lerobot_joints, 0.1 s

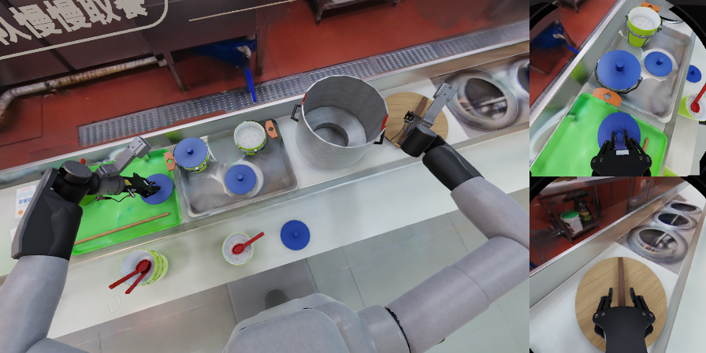R joints -65 101 44 -80 124 4 -48, 495 -681 68, 49 -65 -59, -80 -61 0, 40. L joints -110 48 125 -70 -58 30 -60, 537 272 61, 15 -36 -92, -89 -45 4, 19. Camera 187 4 845, 32 -11 -94, -31 -95 0
{"right_j1.pos": -65.1, "right_j2.pos": 101.4, "right_j3.pos": 44.4, "right_j4.pos": -80.2, "right_j5.pos": 124.5, "right_j6.pos": 4.2, "right_j7.pos": -48.3, "right_grip.pos": 57, "left_j1.pos": -110.3, "left_j2.pos": 48.3, "left_j3.pos": 125.2, "left_j4.pos": -69.6, "left_j5.pos": -57.8, "left_j6.pos": 30.4, "left_j7.pos": -60.0, "left_grip.pos": 27}

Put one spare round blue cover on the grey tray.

{"right_j1.pos": -65.1, "right_j2.pos": 101.4, "right_j3.pos": 44.4, "right_j4.pos": -80.2, "right_j5.pos": 124.5, "right_j6.pos": 4.2, "right_j7.pos": -48.3, "right_grip.pos": 57, "left_j1.pos": -117.3, "left_j2.pos": 50.3, "left_j3.pos": 124.4, "left_j4.pos": -79.3, "left_j5.pos": -53.8, "left_j6.pos": 35.4, "left_j7.pos": -66.1, "left_grip.pos": 0}
